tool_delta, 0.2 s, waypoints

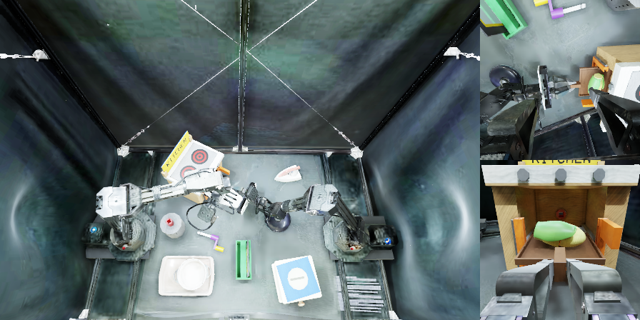R -38 1162 417, -89 7 45, 45 0 89, 12. L -49 986 315, 1 100 1, -89 0 46, 67. Camera 1231, 1 90 44, 100 -1 0

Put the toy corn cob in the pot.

R496500452500501502488 L500500501500500499501
